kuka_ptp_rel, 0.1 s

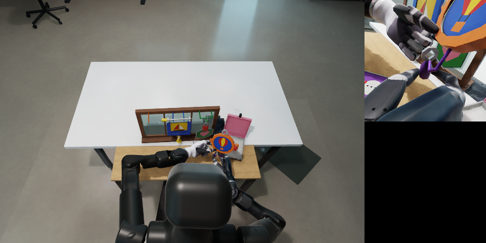R joints -18 -35 49 -19 24 12 -54, 436 -132 114, 61 79 -6, 77 -58 26, 16, tips 1 92 167, 1 132 180, -12 97 120, -32 101 120, -51 103 118. L joints -67 24 -79 3 -91 4 22, 439 -136 179, -30 -94 15, 84 -34 -42, 13, tips -13 114 154, -13 154 160, 5 116 106, 20 117 104, 41 119 104. Camera -81 41 1200, 56 1 -83, 3 -100 1

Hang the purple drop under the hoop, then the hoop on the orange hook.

R: PTP_REL {A1 0.24, A2 -0.20, A3 -0.11, A4 -0.16, A5 -0.05, A6 -0.14, A7 0.15}
R: GRIP(0.0)
L: GRIP(0.0)
